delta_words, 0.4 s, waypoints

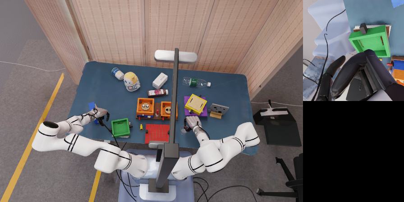R 242 1202 475, -50 86 -5, -8 1 100, 13, tips -15 96 115, -32 108 144, -32 73 91, -46 74 76, -62 80 65. L -294 1147 484, 45 81 -37, 27 28 92, 33, tips 18 89 120, 41 118 147, 35 74 84, 48 75 70, 64 78 60. Camera 1301, 1 87 49, 100 -1 0

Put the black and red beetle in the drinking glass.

R left 1 down 10 near 1 cw 1 tipright 1 close 13t500500500m500500500 L right 0 open 6t500501499i500499500l500500500
